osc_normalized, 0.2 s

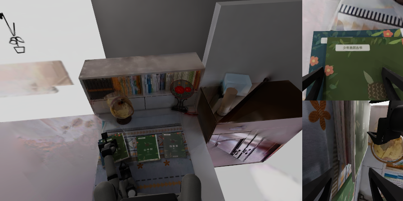R 374 179 58, 90 30 -30, 29 9 95, 54. L 551 304 60, 66 17 -73, 27 -96 2, 90. Camera -113 -13 1204, 70 -4 -71, -8 -100 -3

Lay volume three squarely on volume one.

[-0.001, -0.009, 0.003, 0.000, 0.000, 0.000, -0.19, -0.029, -0.058, 0.007, -0.004, -0.002, -0.003, -0.99]
